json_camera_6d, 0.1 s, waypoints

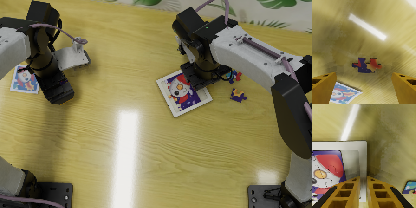R 118 -59 889, 3 28 96, 90 -42 9, 8. L -253 -60 884, 2 30 95, 48 84 -27, 84. Camera 857, -2 -27 -96
{"right": {"position": [0.118, -0.059, 0.889], "rotation": [-0.427, -0.863, 0.270, 0.904, -0.419, 0.092], "gripper": 0.008}, "left": {"position": [-0.253, -0.060, 0.884], "rotation": [0.880, -0.458, 0.129, 0.475, 0.837, -0.271], "gripper": 0.084}}

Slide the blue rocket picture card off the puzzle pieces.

{"right": {"position": [0.118, -0.059, 0.889], "rotation": [-0.428, -0.864, 0.265, 0.903, -0.418, 0.095], "gripper": 0.000}, "left": {"position": [-0.243, -0.061, 0.878], "rotation": [0.916, -0.389, 0.098, 0.401, 0.877, -0.265], "gripper": 0.084}}
